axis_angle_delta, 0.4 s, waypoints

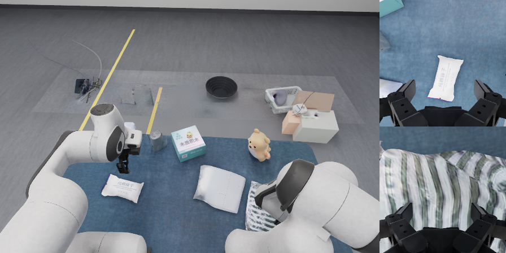R 233 -432 25, -1 0 -100, -98 20 1, 85. L 333 260 301, 0 -2 -100, -100 -5 1, 85. Camera -81 -17 1072, 63 3 -78, 5 -100 0

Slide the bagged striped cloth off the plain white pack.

right position: -0.3 -0.3 4.0; rotation: -0.09 -0.99 -0.11 0.2
